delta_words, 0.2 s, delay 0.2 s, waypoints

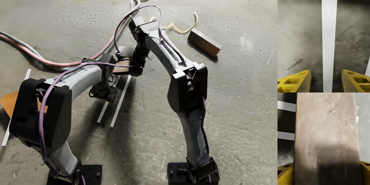R 3 619 438, -25 96 8, 10 -5 99, 71. L -121 679 295, 1 100 0, 96 -1 -29, 38. Camera 702, 4 90 43, 100 -4 0

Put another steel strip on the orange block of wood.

R down 1 tipaway 0 close 19 L left 1 down 15 near 5 tipnear 1 open 1
